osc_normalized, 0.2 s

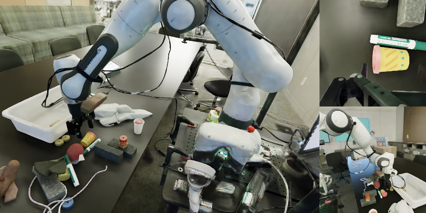R 601 131 64, -18 0 -98, 2 100 0, 75. Camera 181 675 644, 16 -84 -52, -95 -28 16

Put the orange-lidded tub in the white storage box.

[-0.012, 0.001, -0.059, 0.000, 0.000, 0.000, -0.79]
